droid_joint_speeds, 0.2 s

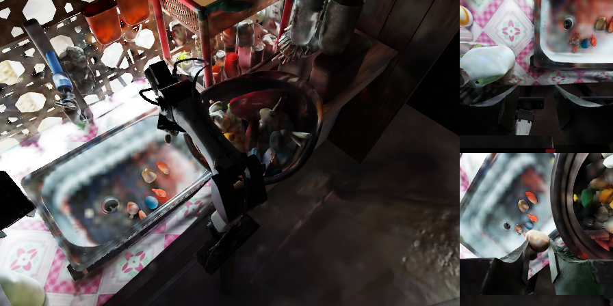R joints -12 77 79 -61 8 35, 299 -279 233, 47 -25 -85, -71 -67 -20, 29. L joints -14 87 110 -87 -6 -12, 280 152 311, 45 0 -90, 0 -100 0, 59. Camera -199 -4 941, 38 -39 -84, -70 -71 2

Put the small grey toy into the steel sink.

[0.37, 0.61, -0.16, 0.48, -0.23, -0.43, 0.74, 0.00, 0.00, 0.00, 0.00, 0.00, 0.00, 0.33]
